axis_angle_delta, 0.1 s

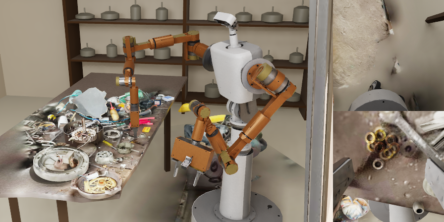R 488 -79 49, 0 -2 -100, -27 -96 2, 52. L 429 457 61, 26 1 -97, 62 -77 16, 84. Camera 954 1676 832, -32 -88 -34, -94 34 0

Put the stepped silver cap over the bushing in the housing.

right position: -3.0 -3.1 -0.6; rotation: 0.17 -0.02 0.98 3.4; gripper: 5.1
left position: 0.0 0.0 0.0; rotation: 0.27 -0.07 -0.96 0.1; gripper: 8.4
